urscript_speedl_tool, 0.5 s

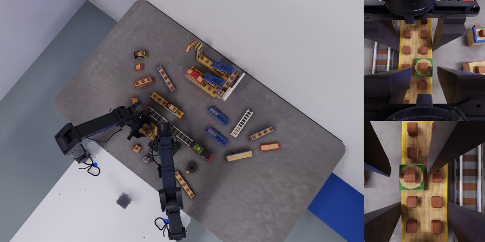R -132 1499 121, -27 94 21, 61 0 79, 64. L -183 1461 139, 39 87 -31, -61 0 -79, 38. Camera 1526, -1 99 13, 100 1 0

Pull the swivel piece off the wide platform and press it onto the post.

speedl(in_tool([0.000, 0.000, 0.000, 0.00, 0.00, 0.00]), a=5) # right
rq_move(191) # right
speedl(in_tool([-0.005, 0.000, 0.027, 0.00, 0.00, 0.00]), a=5) # left
rq_move(147) # left
